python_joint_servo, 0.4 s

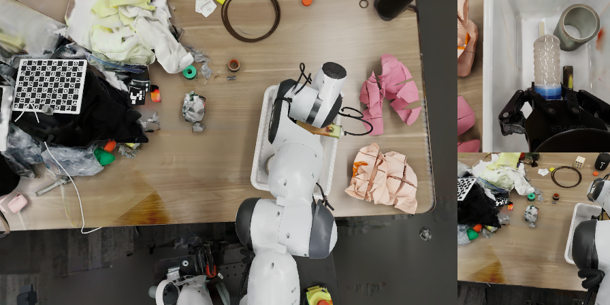R joints -3 61 -23 -78 20 115 -15, 586 -220 29, -34 9 -94, 24 97 0, 61. Camera 404 61 1352, 10 -1 -100, -9 -100 0
arm.servo_j([-0.054, 1.061, -0.404, -1.360, 0.349, 2.001, -0.263])
arm.gripper.move(0.061)

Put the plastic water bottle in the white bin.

arm.servo_j([-0.057, 1.066, -0.402, -1.350, 0.349, 1.998, -0.260])
arm.gripper.move(0.020)
